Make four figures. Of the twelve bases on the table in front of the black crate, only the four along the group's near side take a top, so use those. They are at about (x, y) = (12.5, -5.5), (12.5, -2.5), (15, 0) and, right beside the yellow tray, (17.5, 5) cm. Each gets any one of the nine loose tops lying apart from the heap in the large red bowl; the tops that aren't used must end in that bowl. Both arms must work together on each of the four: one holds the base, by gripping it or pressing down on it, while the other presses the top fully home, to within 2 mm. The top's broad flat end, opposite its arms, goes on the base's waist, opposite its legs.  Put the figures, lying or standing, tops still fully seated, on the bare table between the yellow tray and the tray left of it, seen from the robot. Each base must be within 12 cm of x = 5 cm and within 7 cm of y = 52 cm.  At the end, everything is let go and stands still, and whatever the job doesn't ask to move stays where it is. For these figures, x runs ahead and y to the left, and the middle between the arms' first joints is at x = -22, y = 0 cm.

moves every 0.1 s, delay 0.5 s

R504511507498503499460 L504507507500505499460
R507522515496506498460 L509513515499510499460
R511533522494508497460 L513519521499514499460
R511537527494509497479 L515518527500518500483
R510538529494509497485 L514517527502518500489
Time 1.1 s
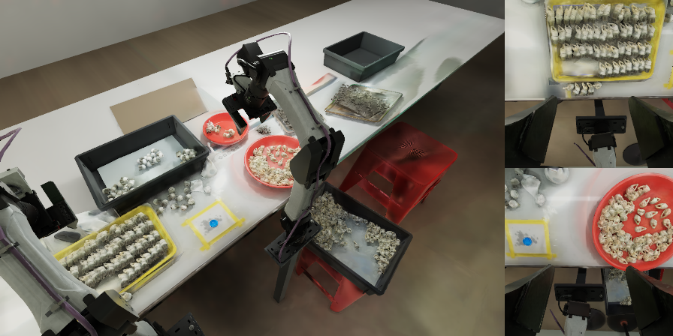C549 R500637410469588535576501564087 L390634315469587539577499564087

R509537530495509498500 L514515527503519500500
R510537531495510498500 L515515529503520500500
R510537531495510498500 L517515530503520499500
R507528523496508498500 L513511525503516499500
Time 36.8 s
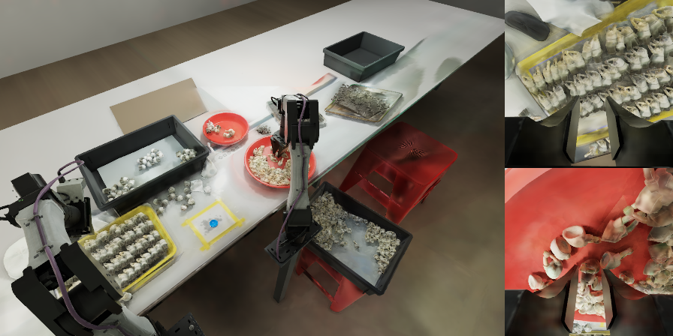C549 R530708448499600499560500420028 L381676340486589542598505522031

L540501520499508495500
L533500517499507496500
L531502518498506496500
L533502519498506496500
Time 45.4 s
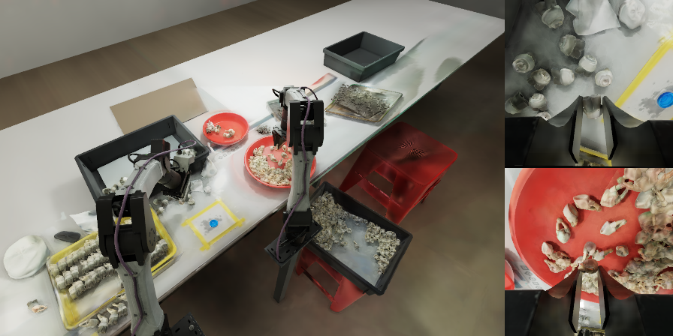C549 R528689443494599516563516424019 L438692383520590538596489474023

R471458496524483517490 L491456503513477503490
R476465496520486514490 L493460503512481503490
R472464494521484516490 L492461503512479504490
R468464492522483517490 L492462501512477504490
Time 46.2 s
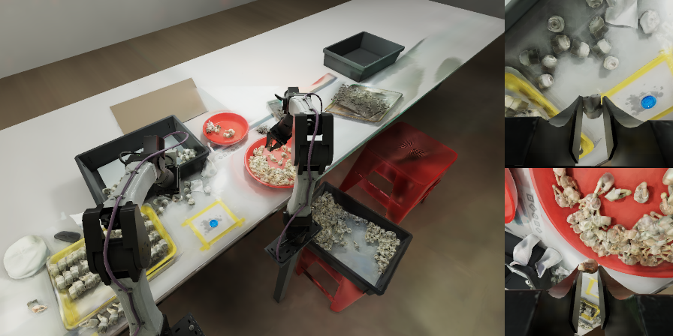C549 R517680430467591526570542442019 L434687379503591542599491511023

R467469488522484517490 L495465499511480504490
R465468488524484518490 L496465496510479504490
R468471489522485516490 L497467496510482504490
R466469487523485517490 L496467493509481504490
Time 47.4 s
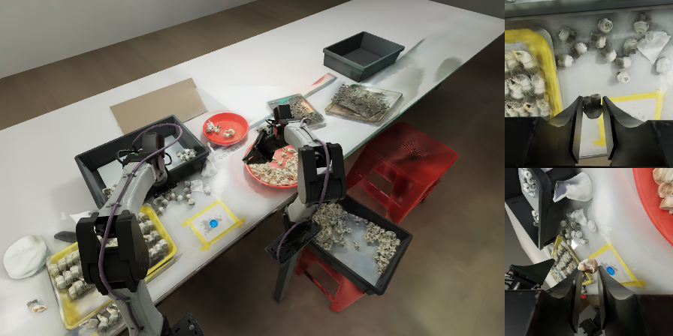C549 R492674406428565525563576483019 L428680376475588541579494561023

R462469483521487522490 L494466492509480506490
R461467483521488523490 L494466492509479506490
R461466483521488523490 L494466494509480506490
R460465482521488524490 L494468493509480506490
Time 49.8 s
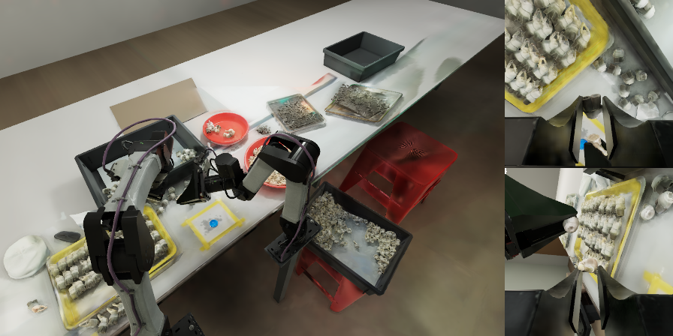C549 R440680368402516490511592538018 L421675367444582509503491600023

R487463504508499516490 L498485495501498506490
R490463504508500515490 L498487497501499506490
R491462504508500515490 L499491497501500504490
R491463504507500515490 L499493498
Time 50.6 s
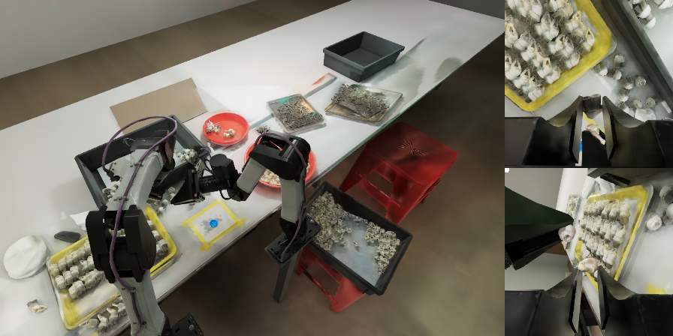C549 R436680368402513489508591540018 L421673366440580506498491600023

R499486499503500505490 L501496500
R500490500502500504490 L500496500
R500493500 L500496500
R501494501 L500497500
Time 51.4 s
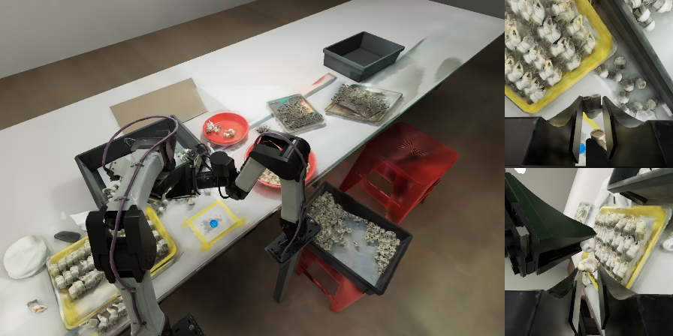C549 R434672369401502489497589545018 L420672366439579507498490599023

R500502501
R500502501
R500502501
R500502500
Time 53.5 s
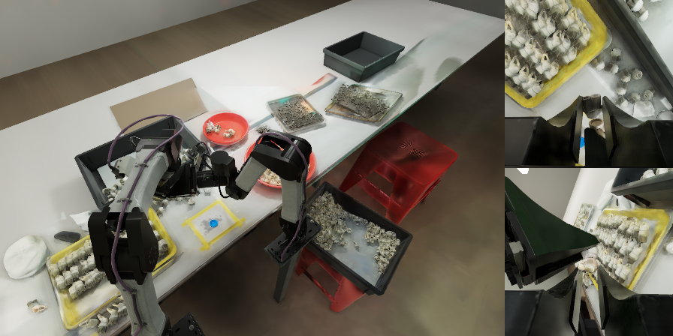C549 R434671369401501489496589545018 L425671367439578511503489599023

L506502499
L505502499
L505502499
L505502499
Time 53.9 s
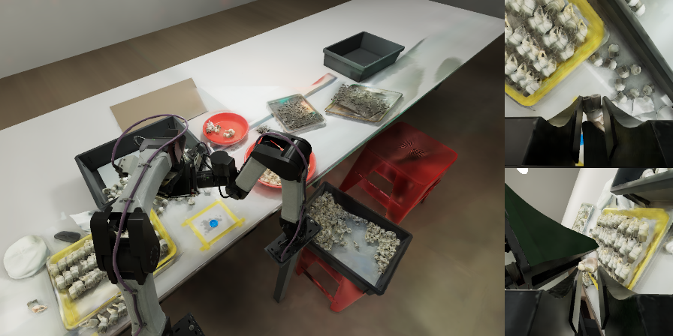C549 R434671369401501489496589545018 L426671368438578512505489599023

L505502499
L505502499
L504502499
L504502499
L504502499
L503502499
L503502499
L503502499
L503502499
L503502499
L503502500
L502502500
L502502500
L503501500
L502501500
L502501500
L502502500
L502501500
L500501499
L497501499499499499490
R500500500500500500523 L497501499
R500500500500500500523 L497501499
R500500501500500500520 L497501499
R500497499 L492499502
R500496499 L493500502
R500496499 L493500502
R500497499 L493500502
R500497499 L491500502
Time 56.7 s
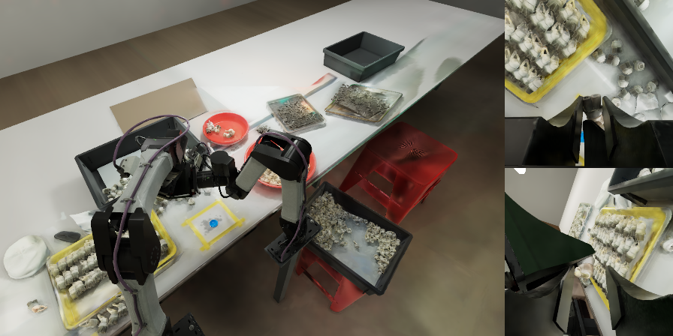C549 R434672369401503489498589545039 L428671367440579511506490599023

R500497499 L489499501501497501490
R500497499 L485499500501496502490
R500497499 L481500500501495502490
R500498499 L475500498501493503490
L470499497501492504490
R513502501 L459498495500495505490
R526504503499499496500 L449498493500498505490
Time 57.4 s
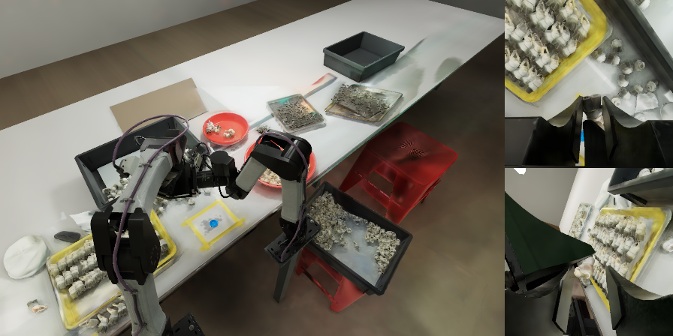C549 R434672369401502490497589545039 L428671367441580511505490599023

R538504506497501494500 L444498488500502505490
R545504507496502493500 L444495484501505506490
R546509505494501490500 L447487483504508506490
R533517500493499489500 L460480491506507507490
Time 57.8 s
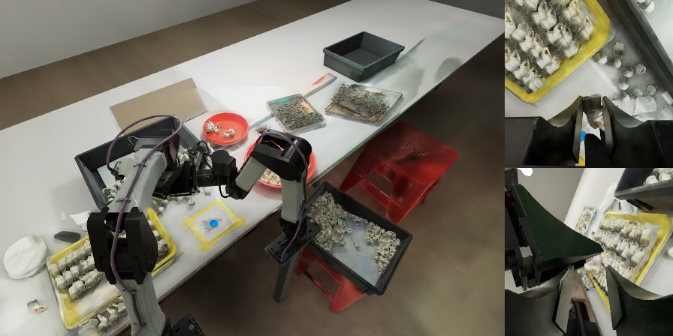C549 R434669370401498490494588547039 L422672365444582507500491600023

R530524501489501485500 L462480488506508507490
R530527504486503482500 L461484483505509507490
R535527509485505481500 L456488474503509506490
R529526506486504483500 L460485480504507507490
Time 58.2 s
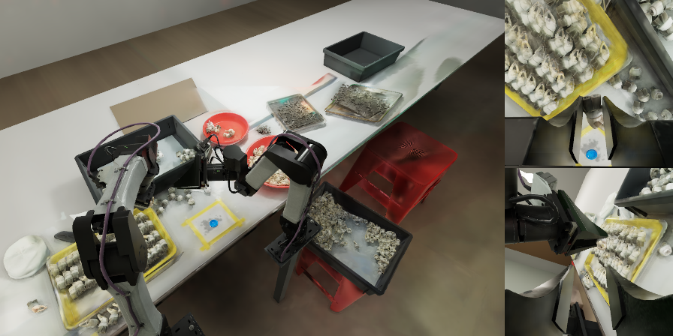C549 R444663375400495495494587549039 L409677359446584503501498600023

R526531504485503482488 L462484481505508507490
R526532504484504481488 L463486479504510507490
R529528508484506481491 L459487472503510506490
R524521505488504485500 L463485478504507507490
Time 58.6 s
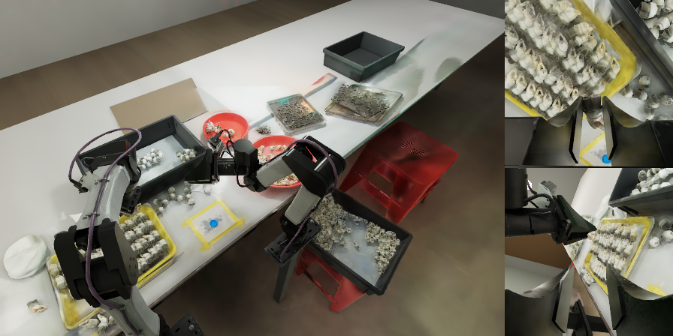C549 R452661380400501501501589545039 L401676352448585507509497600023

R521518505488503485500 L464485479504509508490
R522519505487503485500 L465487477503510508490
R525518508487505484500 L461488470503510507490
R522516503489503487500 L464487475503508508490
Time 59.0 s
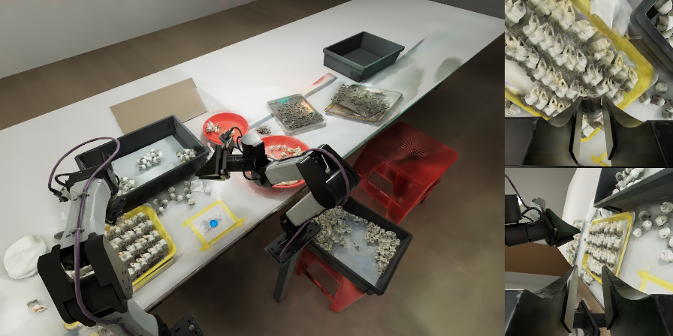C549 R460664386401513511516593534028 L391675342452587511518497598023

R521517501488503486500 L465487476503509508490
R522518501487504486500 L465488475503510508490
R525516505486505485500 L461489468502511508490
R522515501488504487500 L466488473502508509490
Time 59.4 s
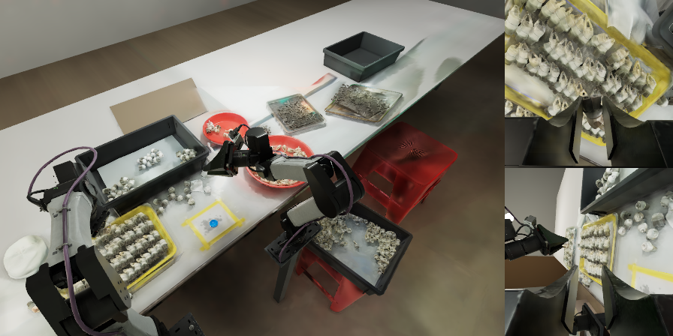C549 R466665393404523518527593525028 L383675334455588515526497597023

R522516501488504487500 L468488475502510509490
R523519502487505486500 L467488474501511509490
R527519506486507485500 L461489467501511508490
R522519503487505487500 L466489472501508509490
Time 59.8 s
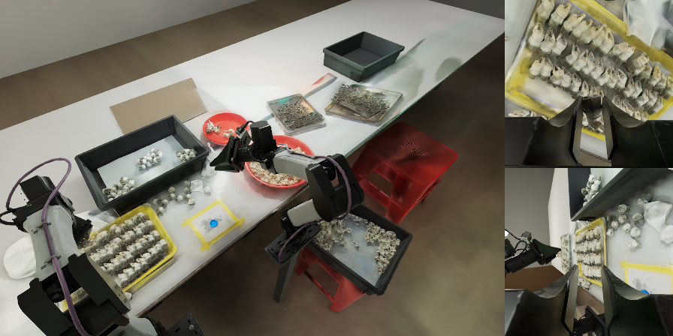C549 R470666397408532522536592517028 L377675326458589519533496594023

R522523501485505486500 L465491474501510509490
R523525501484505485500 L463492474500511509490
R526523505483507485500 L457494469500511508490
R523521500485505487500 L461494474499508509490
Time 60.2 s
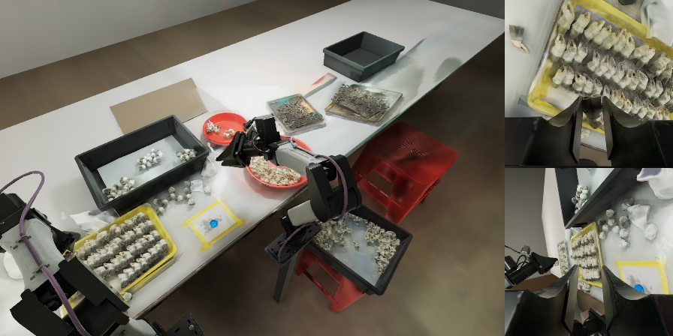C549 R475665403412539527543590509028 L370675317461589522541495591023

R523522499485505487500 L463498475498510508490
R524523498484506486500 L464500473498511507490
R526522503483507486500 L458501467498511507490
R523520498484505488500 L464501470497508507490
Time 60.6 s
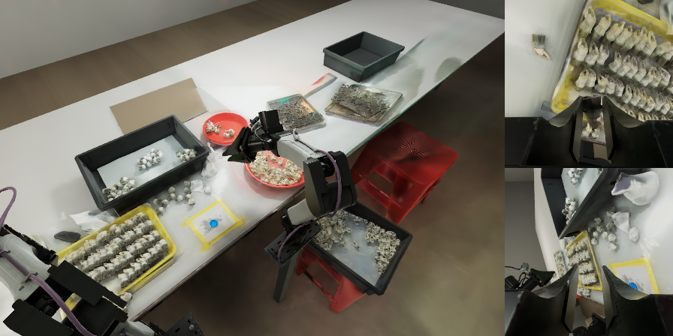C549 R481666410420550532552585497028 L362675307463589527549494587023

R523521497484505488500 L468506471497510506490
R524522496483505487500 L469509472496511506490
R527522500482507486500 L464514467496511506490
R523520496484505488500 L470511470496508506490
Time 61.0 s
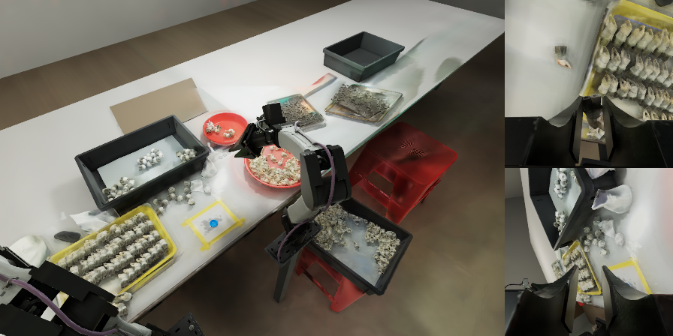C549 R486668416427559535558580487028 L353677299465589530557494582023

R523521494483505488500 L472517475497508507490
R524522494482506488500 L471521479497508508490
R527522498481507487500 L467528477497508509490
R523521493483505489500 L469525479497506509490
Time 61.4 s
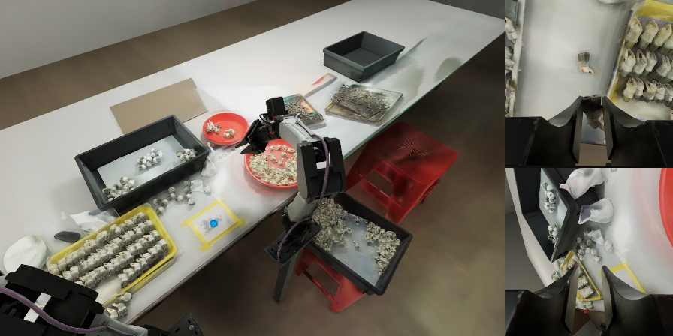C549 R492670422436567537563574476028 L346681291468589532564495576023

R524522492482506488500 L472528480497505508490
R526522493480507487500 L474532481497505507490
R528522497480508487500 L476538481497505505490
R533525501478510485500 L483542482496504502490
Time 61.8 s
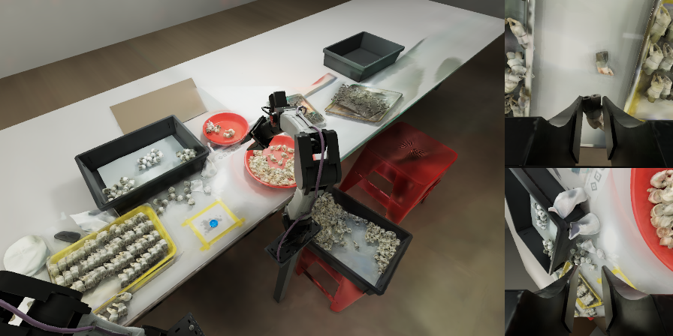C549 R498672428445575538567566466028 L341689286471589534570496571023

R536528501476512484500 L489539485496503500490
R529525494477510487500 L492527489497502501490
R530526492477511487500 L492516490497501502490
R532527492475513486500 L492508490498500504490
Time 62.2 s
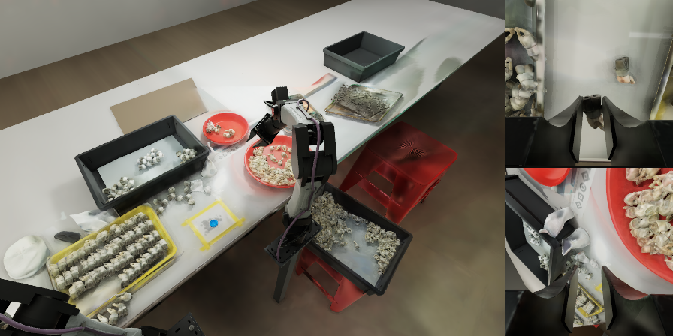C549 R503674434454581537569559457028 L337696284471589536574497567023

R527523490477511488500 L491505490498499504490
R530528491476512487500 L491505490498499504490
R531529489475513486500 L492506489498498504490
R528527487476511488500 L492506489498498504490
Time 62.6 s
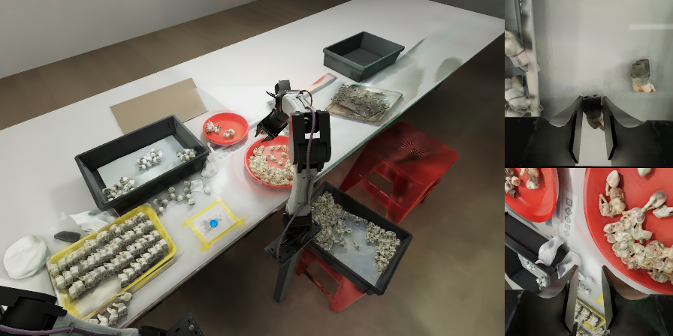C549 R512679443469589534569545444028 L337705283477591535577495564023

R524531483477510489500 L494506490498498503490
R520532475478508490500 L496505493498499502490
R517531474479507491500 L498503496
R515529475480506493500 L499503497
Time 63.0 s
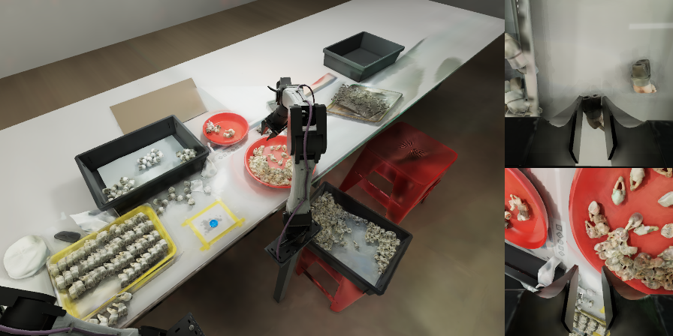C549 R518682450481594530566534433028 L336705282476590536577495564023

R512522474482505494500 L501502497
R509520472483504496500 L501501497
R508519470483503496500 L501501498
R507521470483502497500 L501500498
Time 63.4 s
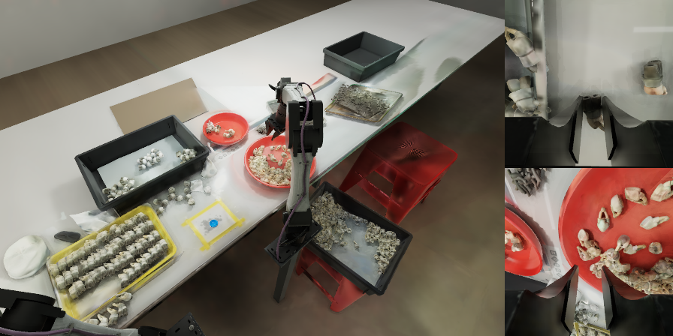C549 R523690455492597524562524425028 L334706281473590535576498565023

R506523470483502497500 L501500498
R505524470484501497500 L501500498
R505524470484501497500 L501500498
R505523469484501497500
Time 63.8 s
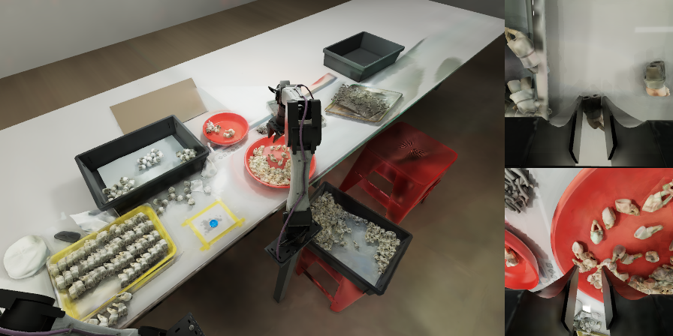C549 R524692456495597523559521422028 L334707281473590535576498565023

R505523469484501497500
R504522468484500498500
R504521468484500498500
R504520468484500498500
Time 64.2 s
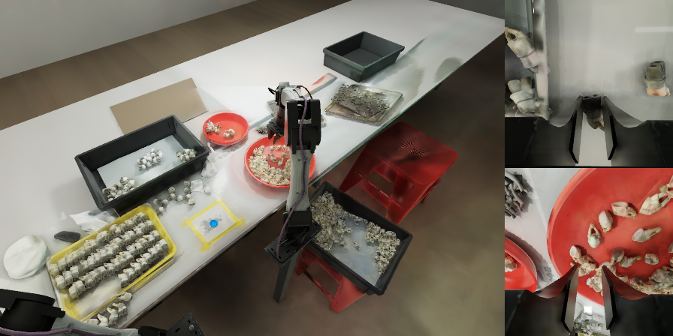C549 R525694456496598521559519421028 L334707281473590535576498565023

R504520468484500498500
R503517470486500498500
R503510475488500499500
R502503480491500499500
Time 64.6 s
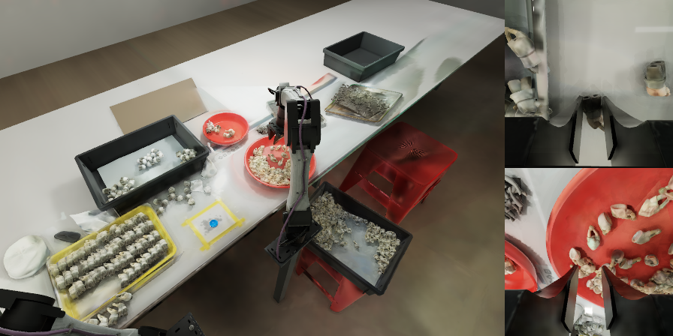C549 R525695456497598521558519421028 L334707280473590535576498565023

R501500486494500499500
R501499490496500500500
R500499493
R500499496
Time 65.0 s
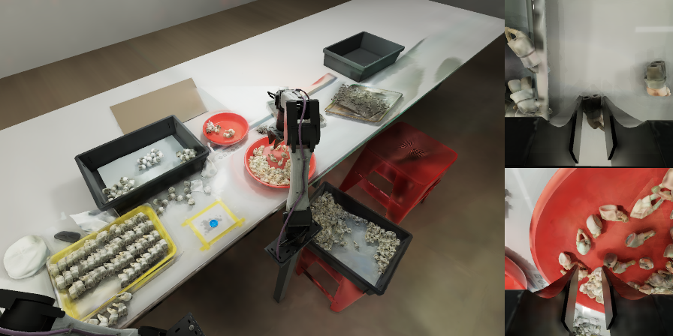C549 R526700452498599514558512420028 L334707280473590535576498565023

R500499498
hold
hold
hold
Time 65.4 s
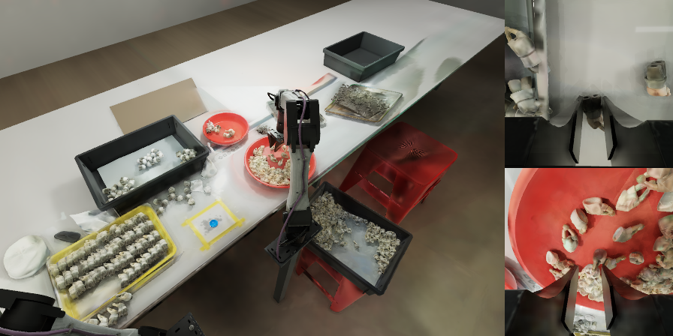C549 R526700449499600509558508419028 L334707280473590535576498565023

R500498501
R500498501
R500498502
R500501500499499500500 L499500500500500500517
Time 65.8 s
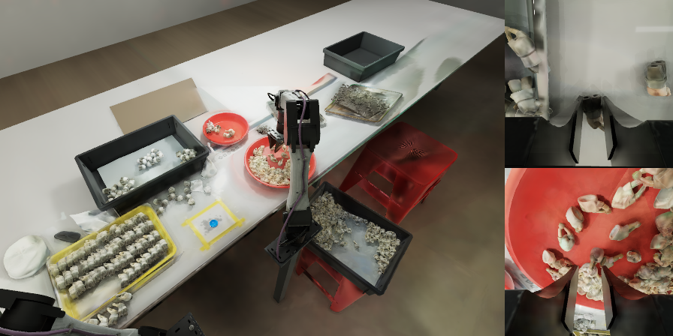C549 R526700448499600507558507419028 L334707280473590535576498565023

R500504498 L499500500500500500517
R499509497497499500500 L497487501500500503515
R499515496495500500500 L495473504502501507500
R499517496495500500500 L494459505503501511500
R499519496494500500500 L493444505503501515500
R500518496494499500500 L493437505503501516500
R499515497495499500500 L500437509504502516500
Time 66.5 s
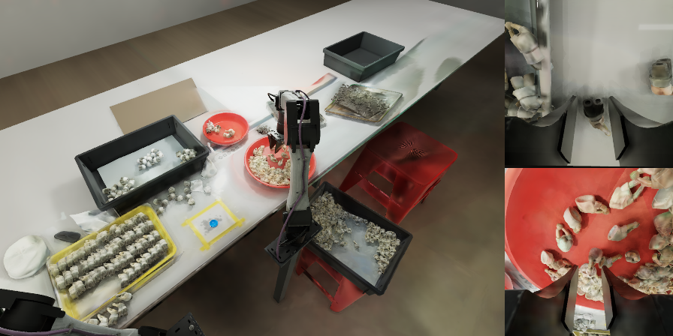C549 R526701447499600507558506419028 L334707279472591532576500565038

R499512498496499500500 L508443513505502515500
R499510498497500500500 L513448516506502514500
R499508499 L520456526508503512492
R499508499 L523461533510504512492
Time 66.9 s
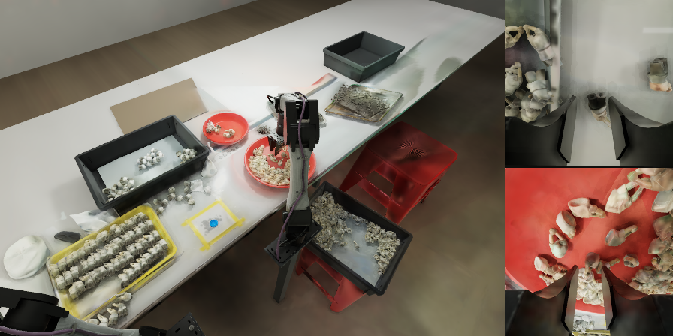C549 R526705446499600502558503419028 L332695279463587532575508565038

R499507499 L527466542511505512495
R499507499 L516472536511504511500
R499507499 L515472537512504511500
R499507499 L516474539513504511500
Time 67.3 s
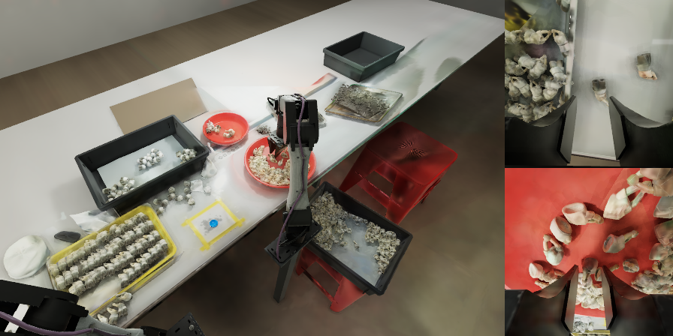C549 R526706446499600501558502419028 L336685279455583532574515566036

R499506499 L526475546515505510500
R499503500 L517474539514505510500
L516473538514504510500
L518475540515504510500
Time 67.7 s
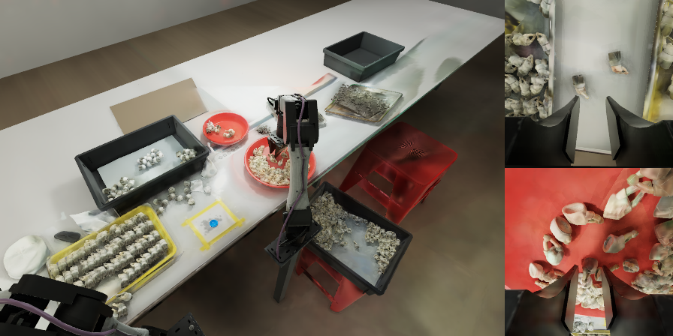C549 R526706446499600500558501418028 L345681287452580536575516564032

L528478546515506509500
L519477538514505509500
L517476536514504509500
L519478538515504509500
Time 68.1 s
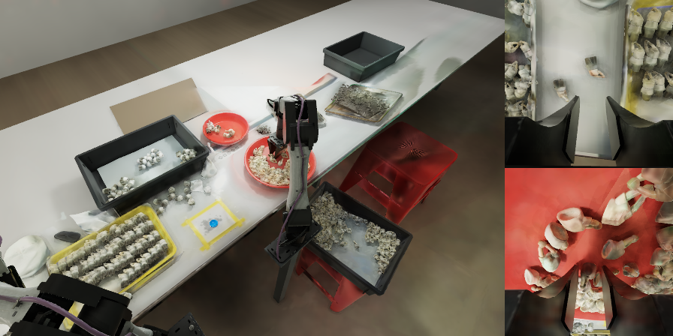C549 R526708445499600499558500418028 L352679293450576541576516563032

L528480544515505508500
L519478535513503508500
L517477533514502509500
L519480534514501509500
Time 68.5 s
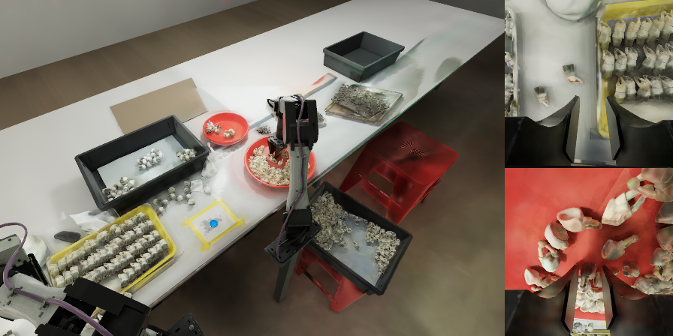C549 R526708445499600499558500418028 L360678302450572547578514561032

L527482540514503508500
L517479532513502508500
L515478531514500508500
L519481533515500508500
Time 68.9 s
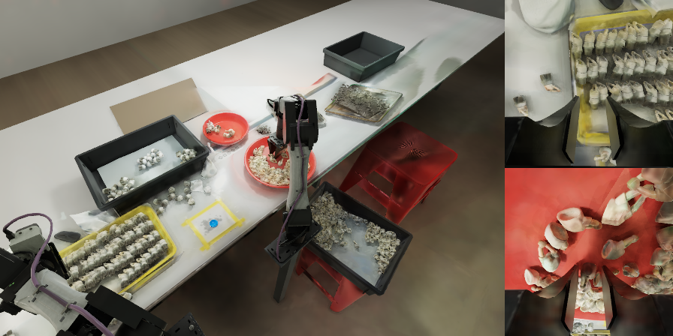C549 R526708445499600499558500418028 L369677311451568554580511559032

L528482539516502508500
L519479532515501507500
L515477531515499507500
L517478533516499507500
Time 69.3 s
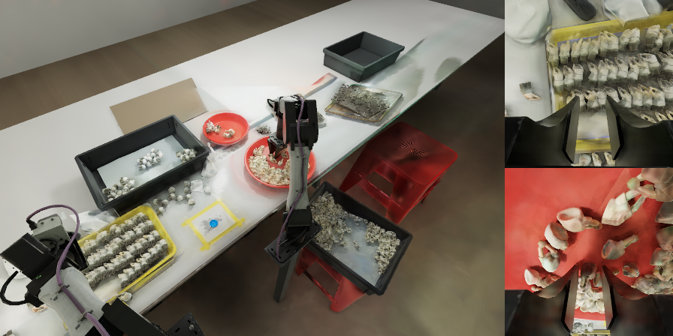C549 R526708445499600499558500418028 L377677319451564559582510557032

L527482538517501507500
L519480530516501506500
L517478530517499506500
L519477534518499506500
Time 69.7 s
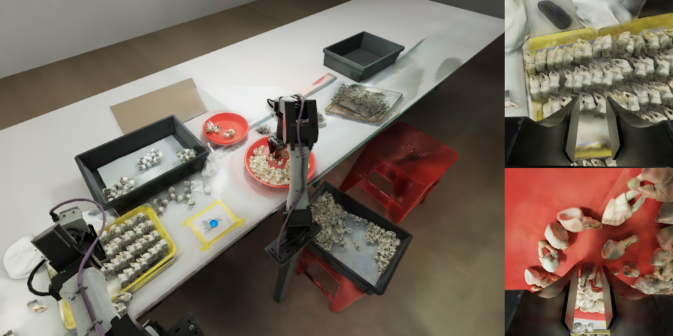C549 R526708445499600499558500418028 L385678327452560563583509555032

L528480540519501506500
L520479532518500505500
L517480531518498504500
L520483534518498503500
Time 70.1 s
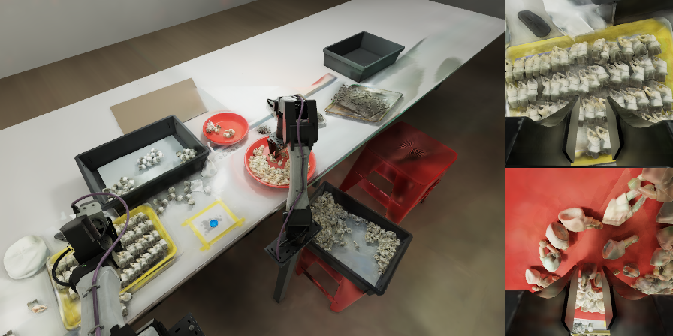C549 R526708446499600499558500418028 L393680334452557567585509553032

L529487539518500503500
L521486531516500502500
L519484530517499502500
L521483533519499501500
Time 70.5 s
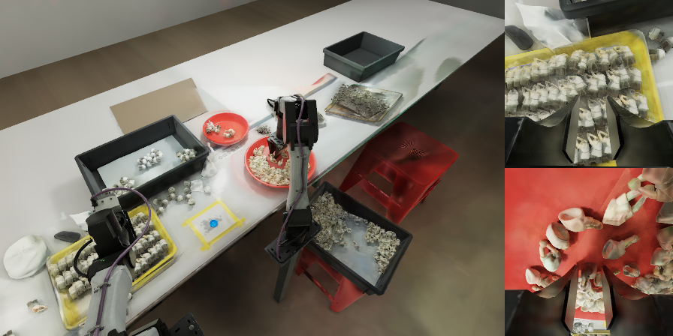C549 R526708446499600499558500418028 L402680343452549573586509551032

L531487539519500501500
L524486530517500500500
L522483530519499500500
L524482532520499500500
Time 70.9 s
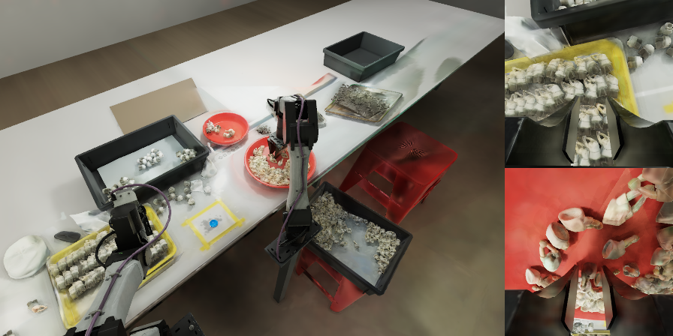C549 R526708446499600499558500418028 L409681350452545575587509549032

L532487538520501499500
L526485530517501499500
L524480531519500498500
L526476535522500498500
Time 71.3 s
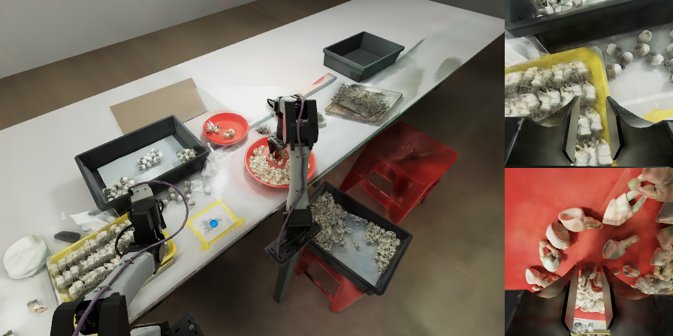C549 R526708446499600499558500418028 L417684358453540579587509548032

L535480542522502498500
L527476536520501497500
L527472537522501497500
L529473539523501496500
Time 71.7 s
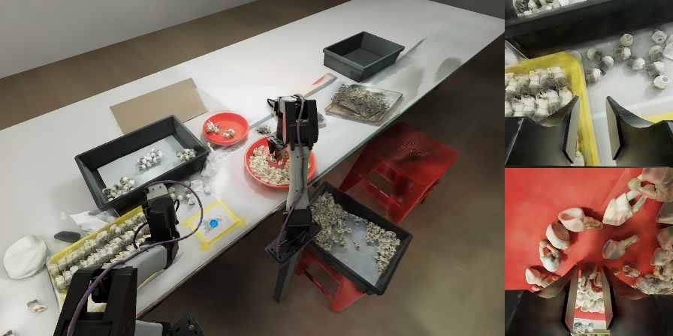C549 R526708446499600499558500418028 L425689365453535581588509547032

L536481541523502496500
L529481532520502496500
L523481527520501496500
L519481525520501496500
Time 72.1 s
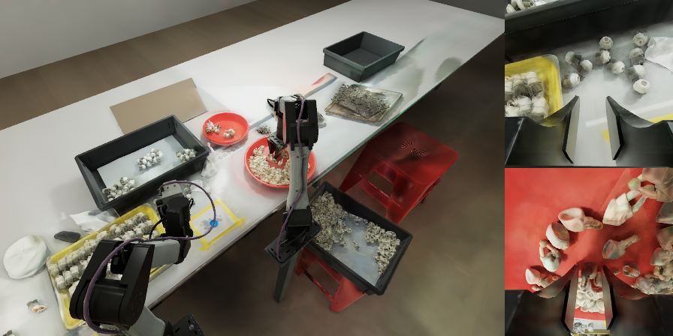C549 R526708446499600499558500418028 L432691372454530584589509545032

L520486525518502496500
L520488521516502496500
L517482519516502496500
L515480516515502496500
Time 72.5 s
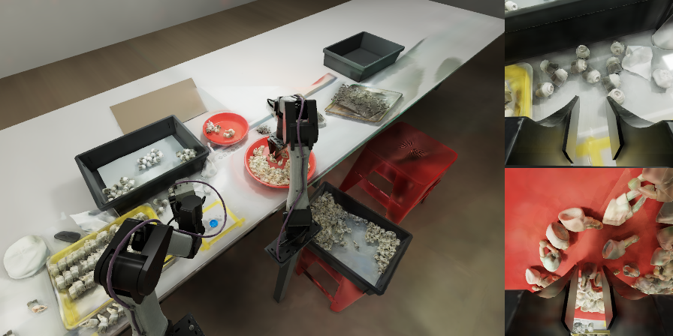C549 R526708446499600499558500418028 L439695379455524586589507545032

L512482513514502496500
L512485511513503497500
L511487511512503497500
L511490510510503497500
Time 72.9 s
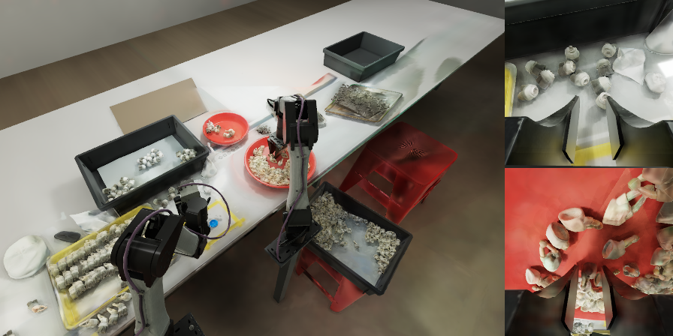C549 R526708446499600499558500418028 L442699382455520587589504545032

L511493509509503498500
L511493508508503498500
L511492507507503498500
L511492505505503499500
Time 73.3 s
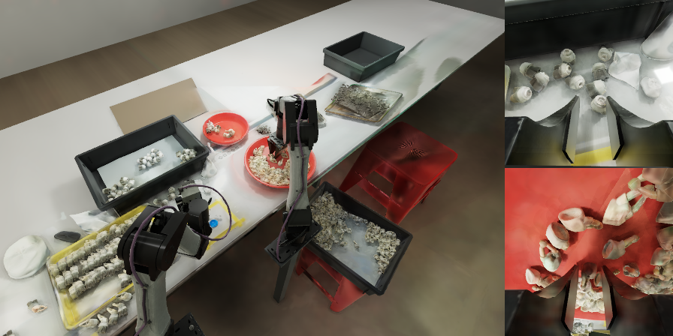C549 R526708446499600499558500418028 L442700384455516588589501545032

L511492505505503499500
L511492505505503499500
L511492505505503499500
L510492505504503499500
